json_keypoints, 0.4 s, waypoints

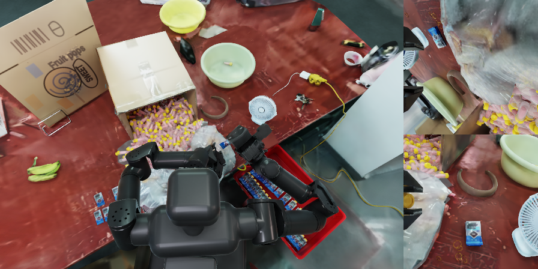R 431 -204 198, 64 21 -74, -51 -60 -61, 19. L 394 -111 164, 82 -18 -54, 53 60 60, 47. Camera -114 -24 1282, 47 -1 -88, -4 -100 -1
{"right": {"points": [354.5, -228.7, 286.8, 441.4, -192.0, 210.1, 421.3, -215.5, 186.1]}, "left": {"points": [295.6, -89.9, 229.2, 411.9, -91.1, 184.5, 376.5, -131.4, 143.9]}}

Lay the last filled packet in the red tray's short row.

{"right": {"points": [329.5, -307.8, 269.1, 403.1, -263.6, 184.3, 390.7, -280.9, 168.5]}, "left": {"points": [262.9, 13.1, 248.1, 382.4, 15.5, 206.8, 340.1, -32.3, 158.9]}}
